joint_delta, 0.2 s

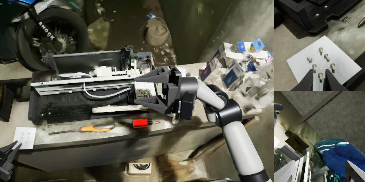R joints -4 28 -8 -111 13 -38 -72, 433 -15 286, -1 100 -1, 63 1 78, 53. L joints -14 76 -59 -82 35 -44 0, 384 364 21, 83 -41 -39, -53 -79 -31, 12. Camera 212 35 713, 46 -9 -88, -7 -100 7

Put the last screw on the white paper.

R528536517432521530514508 L484547470451506496518504
